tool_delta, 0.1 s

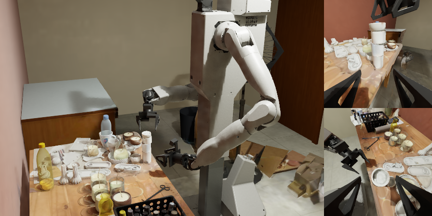R -80 756 1739, 0 62 -79, -100 0 0, 84. L 0 877 1657, -79 11 60, 61 1 79, 77. Base. Camera 958, 0 34 94, 100 0 0

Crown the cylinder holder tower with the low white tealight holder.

R508503474499500500501 L500500500500500500501 B500500500
